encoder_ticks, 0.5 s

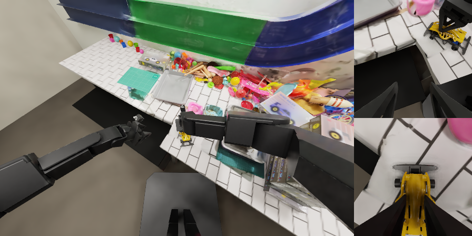R joints -43 10 89 -78 -73 -61 50, 500 -10 43, 15 2 -99, 17 -99 1, 27. L joints 10 -51 -50 100 40 -8 -24, 453 190 111, 46 -54 -70, -75 -66 1, 47. Torso joints 20. Base. Camera 222 28 645, 50 1 -87, 1 -100 0
1556,2161,3063,1160,1215,1355,2613,27,2166,1473,1483,3180,2499,1953,1776,47,20,0,0,2048

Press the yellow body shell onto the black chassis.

1573,2152,3058,1195,1215,1383,2596,0,2166,1473,1483,3180,2499,1953,1776,48,20,0,0,2048
